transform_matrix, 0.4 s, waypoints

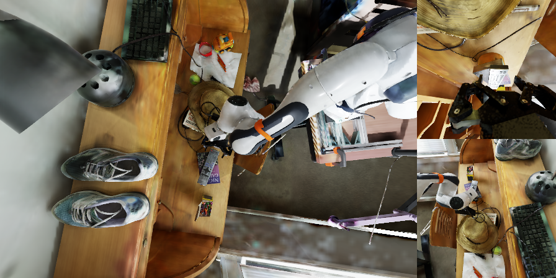R 694 175 105, 29 53 -79, -87 49 1, 84. Camera 718 148 944, -1 -6 -100, -99 12 0
matrix: -0.391 -0.872 0.294 0.694 -0.691 0.489 0.533 0.175 -0.608 0.005 -0.794 0.105; gripper: 0.084

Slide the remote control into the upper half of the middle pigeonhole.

matrix: -0.383 -0.875 0.295 0.695 -0.691 0.484 0.537 0.179 -0.613 0.002 -0.790 0.091
